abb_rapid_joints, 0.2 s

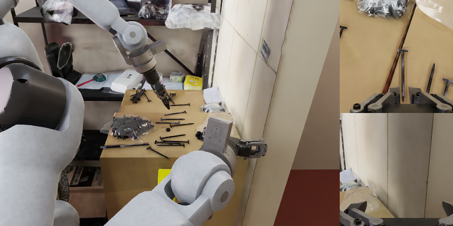R joints -104 58 70 133 43 -32 -22, 425 -334 198, 93 28 -24, 28 -96 -1, 102. L joints -56 -70 113 -98 -150 23 -23, 552 41 84, 37 -19 -91, -45 -89 0, 13. Camera -141 -630 595, 63 60 -49, 69 -72 1
T_ROB_R: MoveAbsJ [-104.1,57.6,69.9,133.5,42.8,-32.2,-22.4], vmax, fine, tool0;
T_ROB_R: g_MoveTo 101.8;
T_ROB_L: MoveAbsJ [-56.3,-70.1,113.0,-98.4,-150.4,23.4,-22.5], vmax, fine, tool0;
T_ROB_L: g_MoveTo 13.3;

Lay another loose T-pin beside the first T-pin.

T_ROB_L: MoveAbsJ [-53.9,-71.9,112.8,-95.0,-150.1,23.6,-21.8], vmax, fine, tool0;
T_ROB_L: g_MoveTo 13.9;
